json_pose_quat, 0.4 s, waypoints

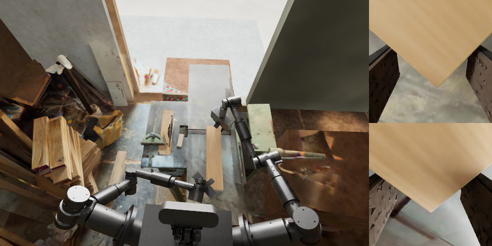R 659 -191 58, 8 -6 -100, 71 70 1, 46. L 243 -113 47, 17 -21 -96, -72 -69 2, 49. Camera -92 12 1253, 54 3 -84, 7 -100 1
{"right": {"position": [0.659, -0.191, 0.058], "rotation": [0.048, 0.385, 0.922, -0.012], "gripper": 0.046}, "left": {"position": [0.243, -0.113, 0.047], "rotation": [0.062, 0.911, -0.389, 0.122], "gripper": 0.049}}

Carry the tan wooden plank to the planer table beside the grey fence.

{"right": {"position": [0.658, -0.190, 0.054], "rotation": [0.049, 0.373, 0.926, -0.012], "gripper": 0.041}, "left": {"position": [0.245, -0.121, 0.045], "rotation": [0.060, 0.916, -0.377, 0.124], "gripper": 0.042}}
